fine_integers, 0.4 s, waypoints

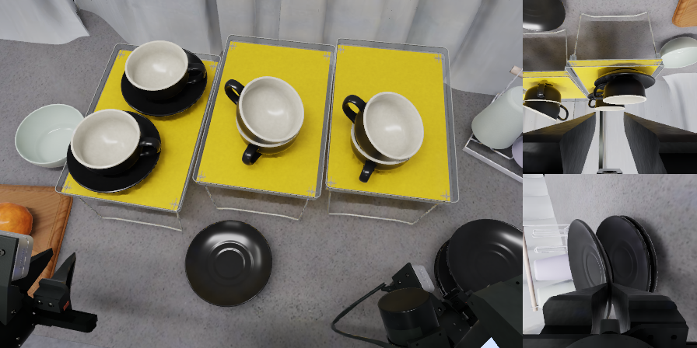R 248 -317 91, 53 -67 -52, -33 40 -85, 5. L 276 241 261, 80 -16 -57, 21 98 1, 28. Camera 149 -9 752, 43 1 -90, -2 -100 -2
24813,-31671,9136,-8269,23478,-13199,481,27626,24098,26067,2307,21697,-1063,2802

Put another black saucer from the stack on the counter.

23696,-26779,12277,-13686,23934,-10775,0,27633,24085,26045,2306,21689,-1064,2800
